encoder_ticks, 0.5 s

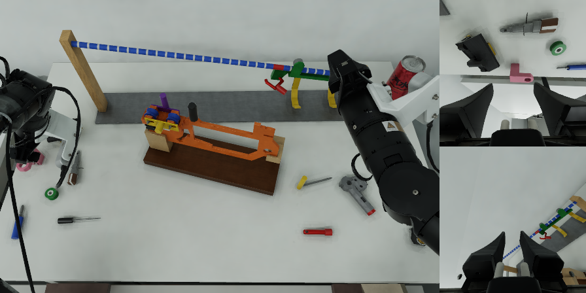R joints 30 64 -43 66 -24 -1, 351 -179 335, 98 15 -10, -2 -49 -87, 26. L joints 3 106 -71 32 57 77, 361 422 93, 10 47 -88, -100 5 -8, 75. Camera -4 -7 705, 50 2 -87, 1 -100 -1
2388,2775,1561,2802,1773,2037,26,2084,3251,1246,2409,2695,2922,75

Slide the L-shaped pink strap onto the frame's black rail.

2351,2768,1574,2545,2092,2190,26,2094,3263,1255,2427,2724,2937,76
